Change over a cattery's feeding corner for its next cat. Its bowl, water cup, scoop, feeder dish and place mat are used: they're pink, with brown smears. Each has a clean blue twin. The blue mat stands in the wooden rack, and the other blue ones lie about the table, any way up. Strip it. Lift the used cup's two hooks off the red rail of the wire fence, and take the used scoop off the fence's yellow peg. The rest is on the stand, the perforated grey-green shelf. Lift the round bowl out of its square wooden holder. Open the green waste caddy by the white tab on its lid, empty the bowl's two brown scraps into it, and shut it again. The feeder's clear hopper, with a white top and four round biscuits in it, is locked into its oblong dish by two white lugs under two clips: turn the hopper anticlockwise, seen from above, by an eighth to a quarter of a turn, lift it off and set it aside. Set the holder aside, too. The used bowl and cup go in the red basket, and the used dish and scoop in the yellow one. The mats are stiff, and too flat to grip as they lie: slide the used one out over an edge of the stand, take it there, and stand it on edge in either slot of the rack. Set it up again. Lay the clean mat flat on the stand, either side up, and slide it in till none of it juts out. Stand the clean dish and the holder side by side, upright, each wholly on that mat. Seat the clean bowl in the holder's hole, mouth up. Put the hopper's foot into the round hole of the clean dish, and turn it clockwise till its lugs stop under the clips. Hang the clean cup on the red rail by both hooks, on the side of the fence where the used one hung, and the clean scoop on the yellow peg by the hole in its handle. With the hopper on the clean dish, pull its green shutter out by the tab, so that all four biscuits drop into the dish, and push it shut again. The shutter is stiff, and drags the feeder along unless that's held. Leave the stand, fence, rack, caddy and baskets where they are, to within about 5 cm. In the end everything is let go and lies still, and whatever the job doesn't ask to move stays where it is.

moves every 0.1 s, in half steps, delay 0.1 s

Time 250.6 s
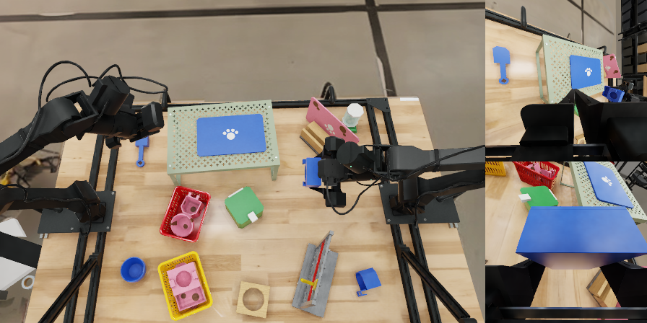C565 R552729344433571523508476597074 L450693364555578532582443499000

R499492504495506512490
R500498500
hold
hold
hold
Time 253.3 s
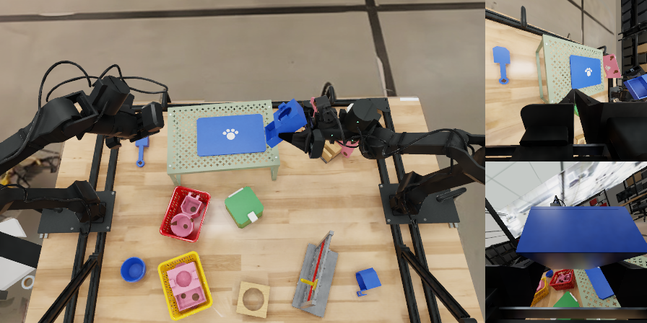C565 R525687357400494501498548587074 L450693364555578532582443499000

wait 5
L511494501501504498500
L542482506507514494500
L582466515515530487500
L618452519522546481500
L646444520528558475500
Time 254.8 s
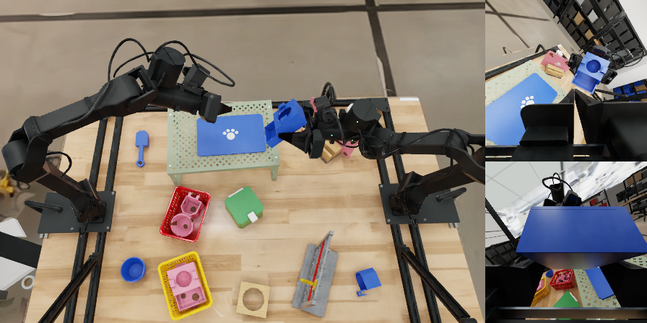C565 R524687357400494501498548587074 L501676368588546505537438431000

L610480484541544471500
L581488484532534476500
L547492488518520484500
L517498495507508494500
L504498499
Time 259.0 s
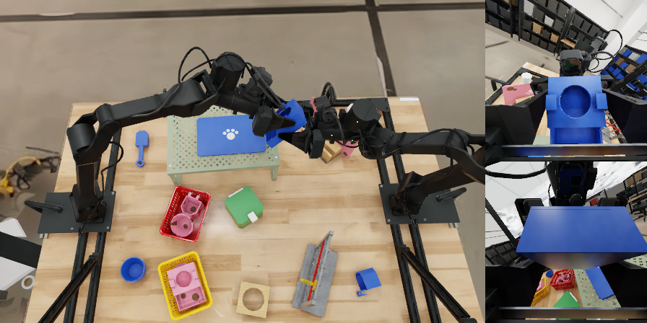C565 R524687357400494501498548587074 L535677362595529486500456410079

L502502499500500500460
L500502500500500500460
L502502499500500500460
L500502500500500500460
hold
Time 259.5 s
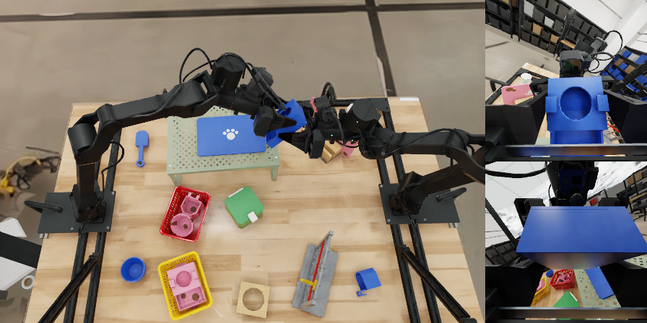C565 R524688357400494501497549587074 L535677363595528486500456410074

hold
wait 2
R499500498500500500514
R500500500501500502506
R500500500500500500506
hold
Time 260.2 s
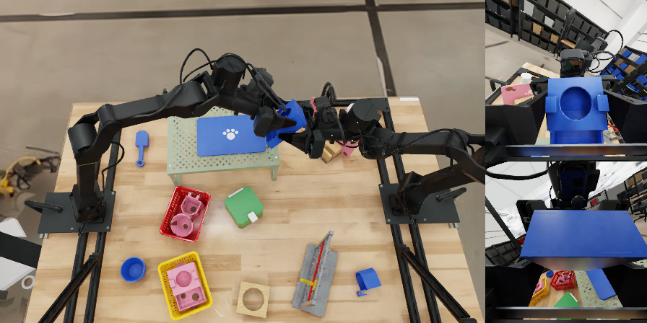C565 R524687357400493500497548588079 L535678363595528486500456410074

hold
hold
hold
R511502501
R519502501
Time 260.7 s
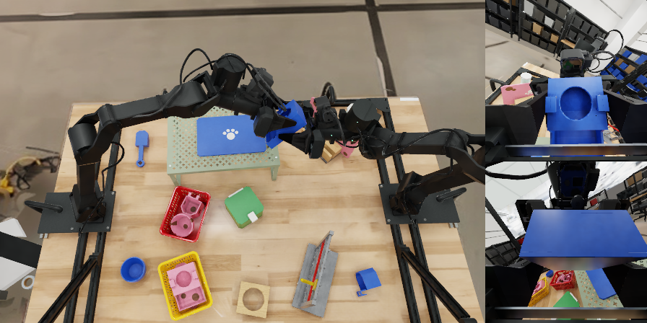C565 R524687357400493500497548587079 L535678363595528486500456410074

R525504501
R527506500
R525506499
R514506498
R513504500
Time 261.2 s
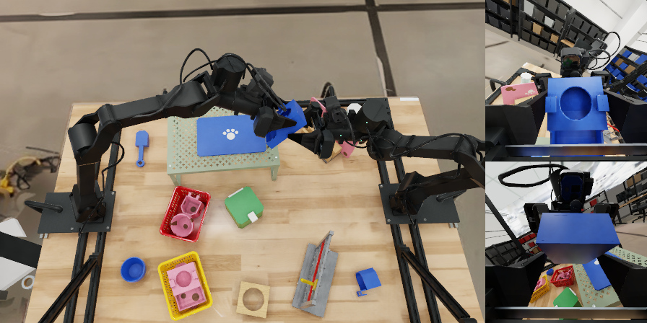C565 R530688357400493501497548588079 L535677363595528486500456410074

R516502499
R517502501
R515502500
R513502500
R513504500
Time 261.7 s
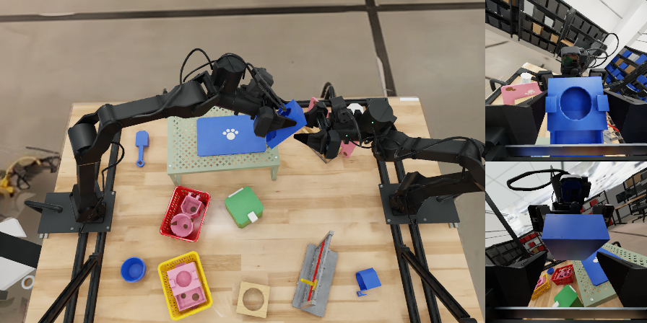C565 R534688357400493501497548588079 L535677363595528486500456410074

R510504499
R510504499
R510502499
R511502501
R511502501
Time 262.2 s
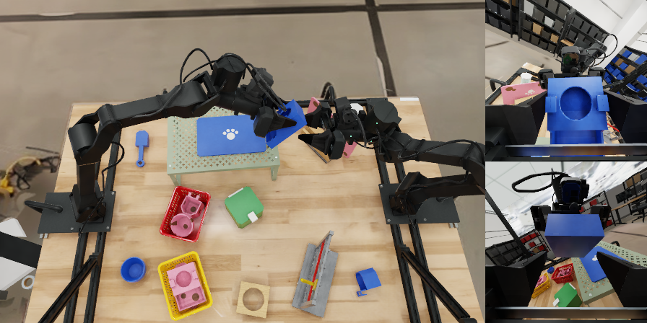C565 R537688357400493501497548588079 L535677363595528486500456410074

R511502501
R506502498
R506502498
R508502500
R510504499
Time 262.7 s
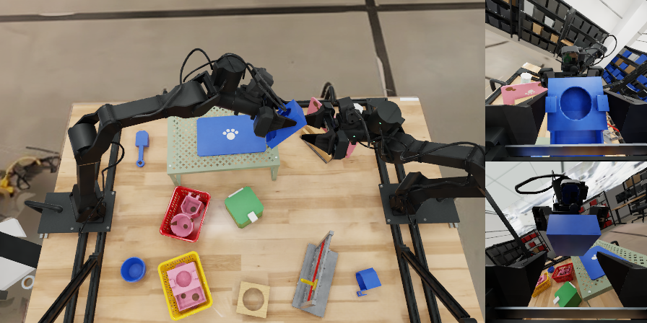C565 R539688357400493501497548588079 L535677363595528486500456410074

R510506499
R511504501
R506502500
hold
hold
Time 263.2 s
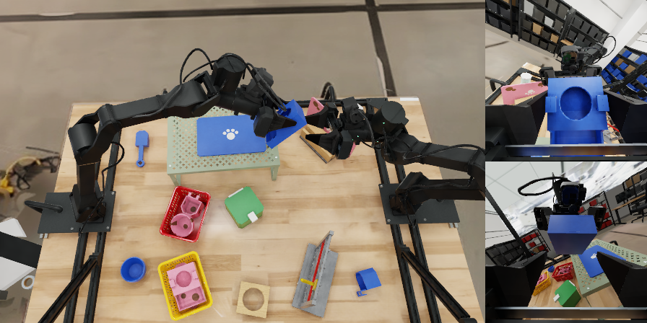C565 R541689357400493501497548588079 L535677363595528486500456410074

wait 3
R497500490
R494502466497494497500
R490500432494486495500
R491502405494480493500
R499506390493478492500
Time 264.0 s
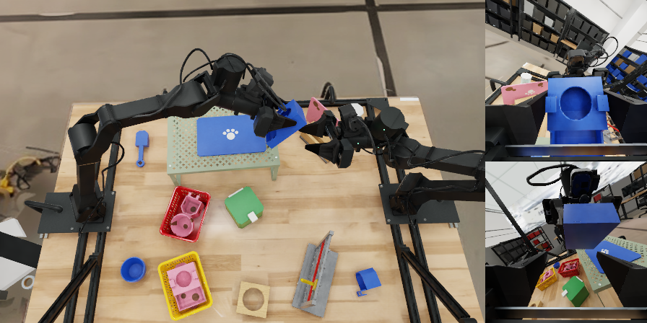C565 R540689348400495494492551586079 L535677363595528486500456410074

R508512385493476490500
R518514390495478489500
R524516403497480490500
R524512426498484492500
R517508458498490494500
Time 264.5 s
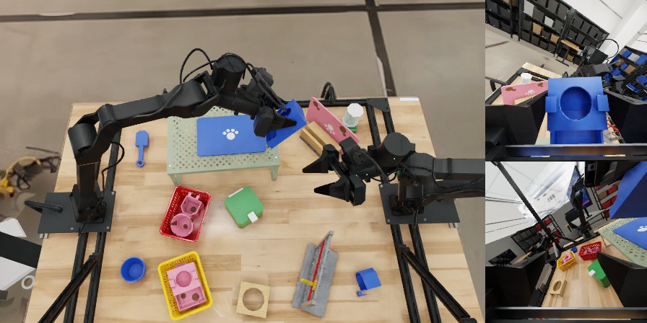C565 R543692321403503475481555581079 L535677363595528486500456410074

R506502486
hold
hold
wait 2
L500506500497498503490
L498516507492492509490
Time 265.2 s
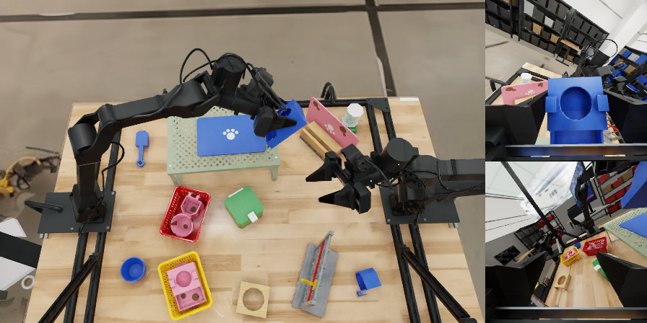C565 R545693317404505472479556580079 L535677363595528486500456410074

L496528516485482519490
L490544522477474528490
L481556527473464535490
L472568531472456540490
L460574533471450544490
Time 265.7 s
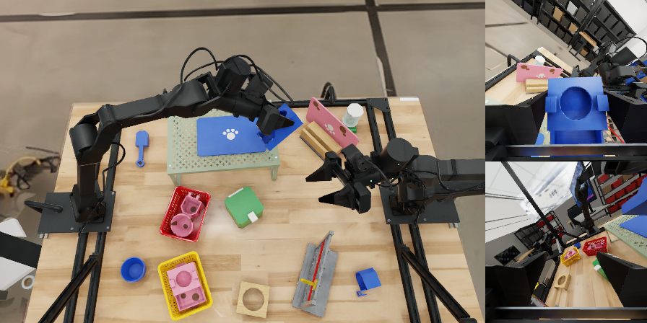C565 R545693317404505472479556580079 L533687367588547500529445421074

L445574533474446547490
L428572532477442550490
L415564529483438549490
L406556528489438547490
L400542523497442547490
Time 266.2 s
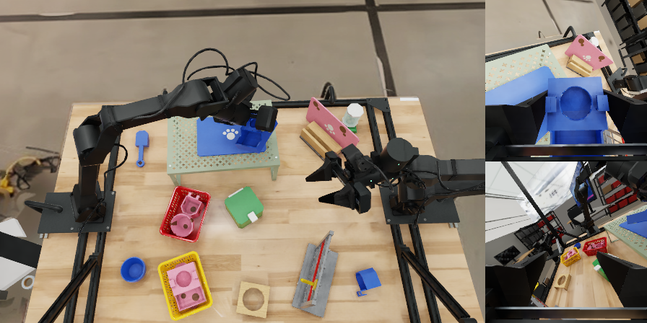C565 R545693317404505472479556580079 L516704375555580525581458459074

L396526522502446543490
L399514519508450539490
L409504516512458534490
L420496513513466530490
L436492509514474525490
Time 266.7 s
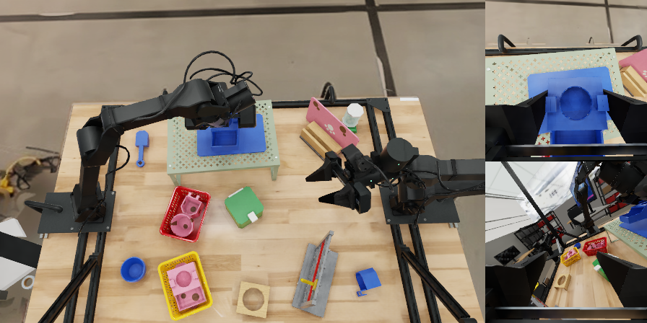C565 R545693317404505472479556580079 L492708381510589544599490496074

L452490508511480517490
L472494504507488510490
L488498503501496504490
hold
hold
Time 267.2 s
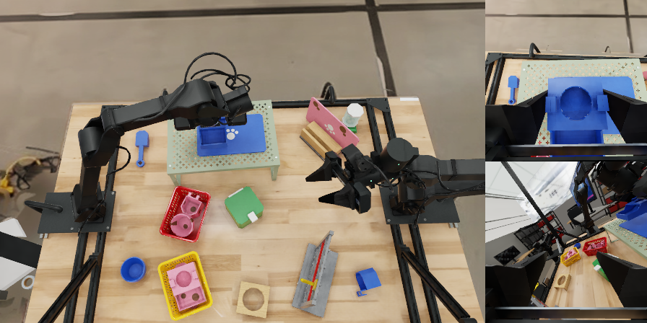C565 R545693318404505472479556580079 L484706382495586551600501507074

hold
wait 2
L501508504
L500514508
L500512506
L499510504
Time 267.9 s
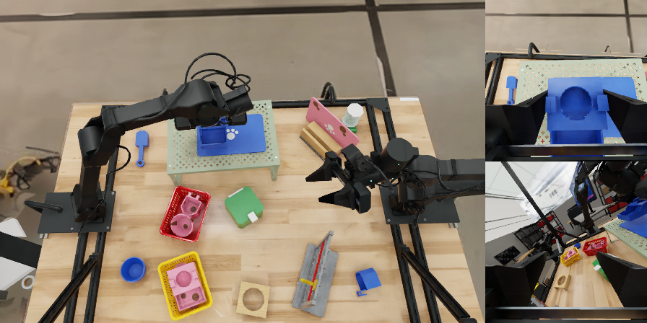C565 R545693318404505472479556580079 L484708383495586550600501507074

L499512504
L500514506
L500512506
L499510504
L500508500
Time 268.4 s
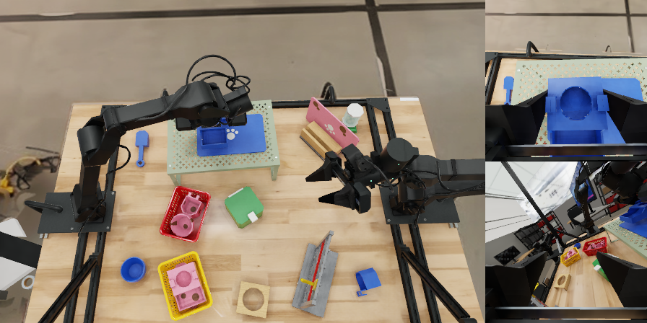C565 R545693318404505472479556580079 L484711384495586550600501507074

L500508500
L500510500
L500510500
L500510500
L499510498
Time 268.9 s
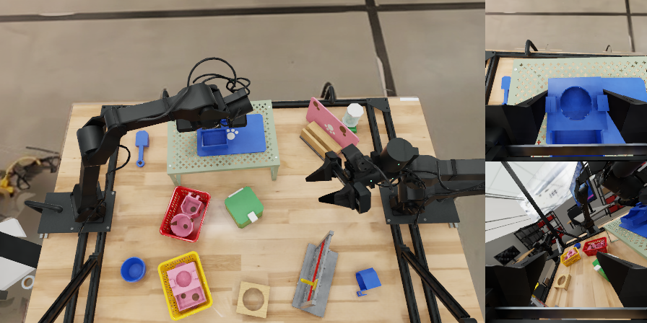C565 R545693318404505472479556580079 L484713384495586550600501507074

L499510498
L500508500
L498508501
L501508498
L501510498
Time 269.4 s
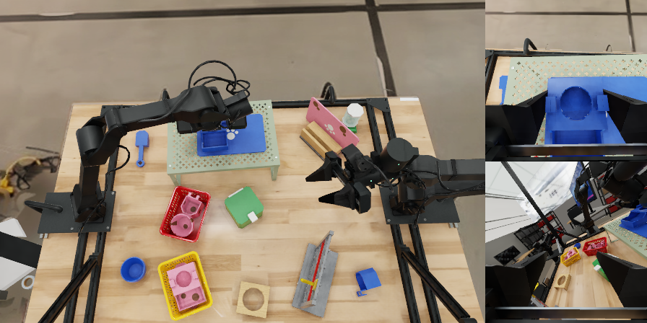C565 R545693318404505472479556580079 L484715384495586550600501507074

L500508500
hold
hold
hold
hold
L500500500500500500514
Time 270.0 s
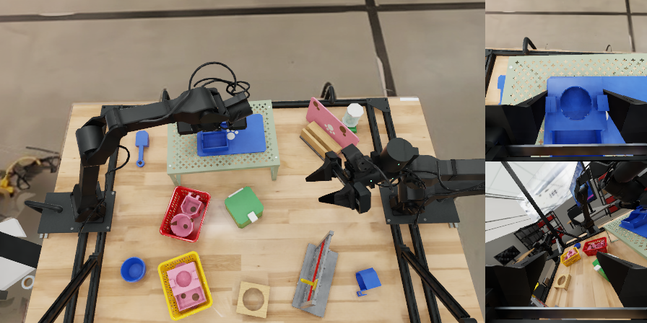C565 R545693318404505472479556580079 L484716384496586551600501507074

L500500500500500500506
L500500500500500500505
hold
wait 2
L500478492
L501454483
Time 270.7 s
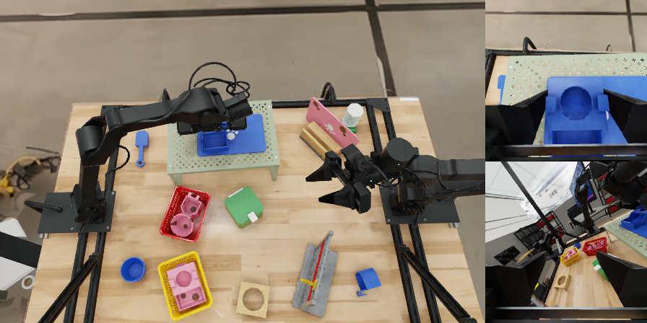C565 R545693318404505472479556580079 L484716384496586551600501507079

L500440477
L500440479
L500460485
L500478492
L501490496501500502460
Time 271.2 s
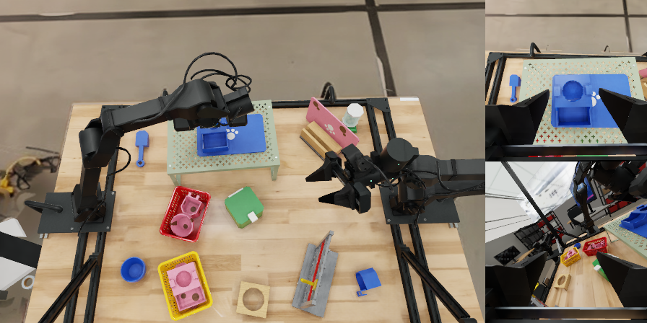C565 R545693318404505472479556580079 L484704380496586551600501507079

L501492498500500500460
L500492500500500500465
L498498501500500500485
L499498498500500500495
hold
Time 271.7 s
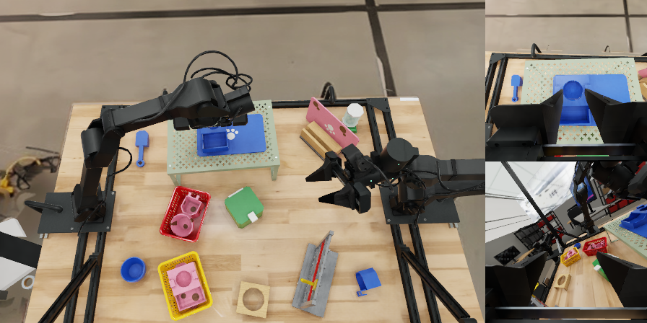C565 R545693318404505472479556580079 L484703380495586551600502507033

hold
hold
hold
L507506488497502497500
L523522451486508494500
L541544400469516493500
